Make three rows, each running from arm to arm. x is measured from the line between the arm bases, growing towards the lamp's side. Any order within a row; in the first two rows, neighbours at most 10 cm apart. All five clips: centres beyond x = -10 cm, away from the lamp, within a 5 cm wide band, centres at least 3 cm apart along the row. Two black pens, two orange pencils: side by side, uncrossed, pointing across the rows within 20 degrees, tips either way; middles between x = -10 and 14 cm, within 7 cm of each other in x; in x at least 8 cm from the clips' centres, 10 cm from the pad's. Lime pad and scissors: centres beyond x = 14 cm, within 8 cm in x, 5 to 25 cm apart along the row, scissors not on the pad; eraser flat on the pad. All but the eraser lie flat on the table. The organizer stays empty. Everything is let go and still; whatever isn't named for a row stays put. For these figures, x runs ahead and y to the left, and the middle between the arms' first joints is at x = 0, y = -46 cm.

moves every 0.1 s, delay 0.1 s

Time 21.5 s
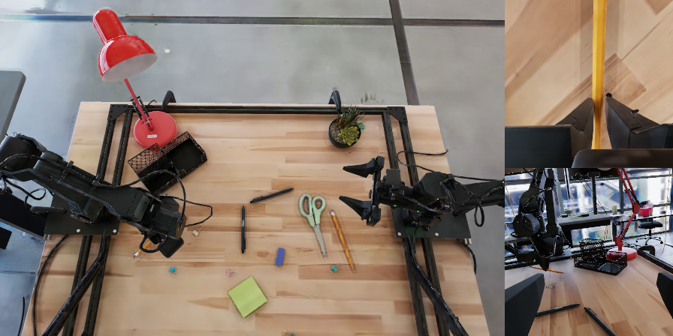C566 R555707332403497524524509597080 L434751312501600501574500432007

L538489504499481500500
L543496505499478500500
L545500505499477500500
L545500505500477500500
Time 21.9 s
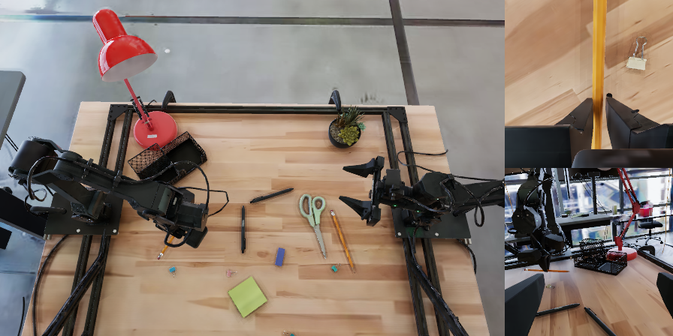C566 R555707333403497524524509597080 L450747314501600501589500455007

L545501505500477500500
L545501506500476500500
L539503505500479500500
L533507503500482500500
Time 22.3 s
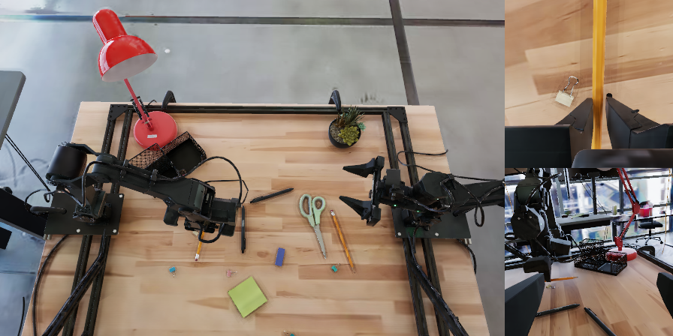C566 R555707333403497524524509597080 L468748316501600501599499486007

L521513502500488500500
L513516503500493500500
L504517501
L501515500
